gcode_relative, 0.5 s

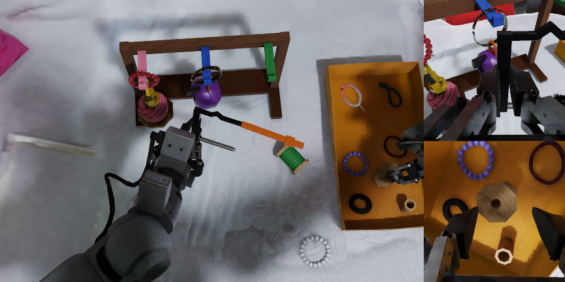R 491 -327 75, 13 23 -97, 51 -85 -13, 58. L 511 93 239, 87 -23 -43, -26 -97 0, 12. Camera 146 40 1229, 32 2 -95, 7 -100 0

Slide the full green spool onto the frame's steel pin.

T1 G91 G1 X-0.3 Y3.3 Z47.3 A-0.1 B0.0 C0.0 S58.8
T2 G91 G1 X-18.2 Y0.2 Z-9.0 A-1.3 B-2.4 C-4.9 S0.0
